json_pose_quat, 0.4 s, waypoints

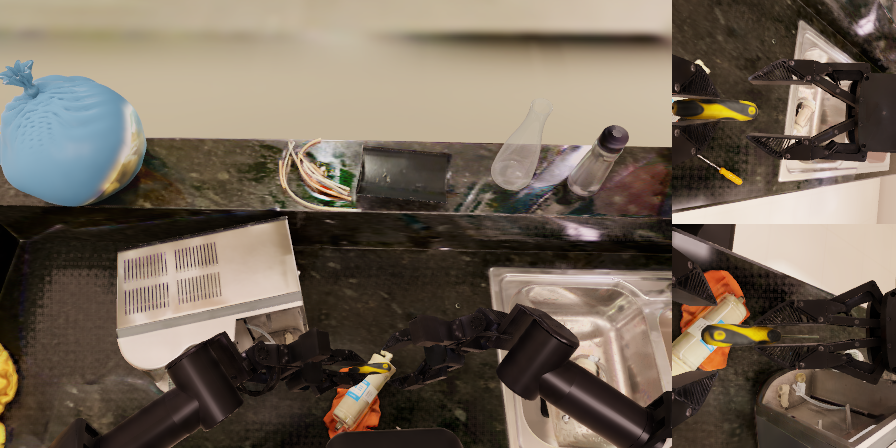R 332 -40 212, -9 65 -76, 99 14 0, 59. L 319 26 219, 13 -77 -63, -99 -17 0, 20. Camera 45 44 1298, 49 3 -87, 3 -100 -2
{"right": {"position": [0.332, -0.040, 0.212], "rotation": [0.263, -0.615, -0.707, -0.230], "gripper": 0.059}, "left": {"position": [0.319, 0.026, 0.219], "rotation": [0.278, 0.691, -0.581, 0.328], "gripper": 0.020}}

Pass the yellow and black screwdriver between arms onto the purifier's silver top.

{"right": {"position": [0.317, -0.072, 0.207], "rotation": [0.257, -0.644, -0.675, -0.254], "gripper": 0.060}, "left": {"position": [0.324, 0.082, 0.251], "rotation": [0.246, 0.735, -0.524, 0.352], "gripper": 0.000}}
